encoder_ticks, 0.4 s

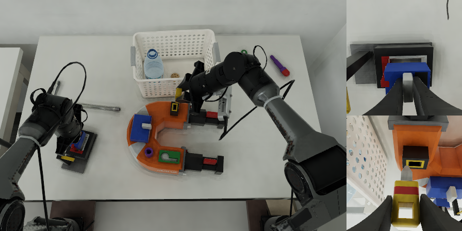R joints 24 104 -86 34 59 106, 351 -26 174, 11 57 -82, -99 13 -4, 27. L joints -9 87 -53 6 59 -87, 258 282 86, 3 11 -99, 97 -26 0, 10. Camera 2 5 856, 39 -1 -92, -1 -100 1
2317,3229,1073,2435,2722,3254,27,1950,3034,1450,2115,2724,1055,10

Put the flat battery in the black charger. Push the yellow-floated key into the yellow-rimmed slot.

2319,3228,1073,2452,2739,3250,13,1950,3034,1448,2115,2725,1055,0
